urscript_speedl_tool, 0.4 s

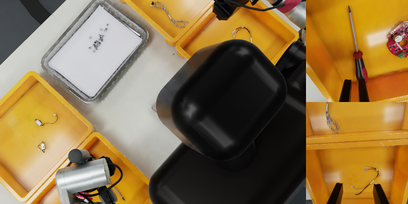R 238 1002 461, -2 100 1, 74 1 67, 48. L -171 1061 -52, 1 100 0, -86 1 -51, 10. Camera 1163, 0 99 16, 100 0 0

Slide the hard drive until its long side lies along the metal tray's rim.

speedl(in_tool([0.000, 0.000, 0.000, 0.00, 0.00, 0.00]), a=5) # right
rq_move(0) # right
speedl(in_tool([-0.007, 0.012, 0.038, -0.01, 0.01, -0.21]), a=5) # left
rq_move(0) # left
